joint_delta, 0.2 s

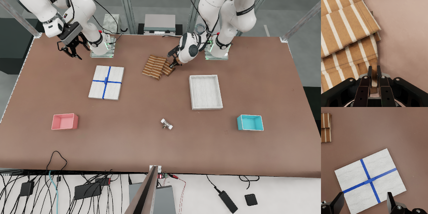R joints 62 -66 -38 -150 -30 104 -19, 330 -429 362, 12 23 -97, 88 -47 0, 70. L joints -53 15 -10 -147 -67 155 137, 156 118 24, -32 -30 -90, -69 72 0, 12. Camera 872 33 1034, -31 -1 -95, -2 100 0

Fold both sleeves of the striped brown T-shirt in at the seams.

R500500500500500500500501 L491480505494531500459488
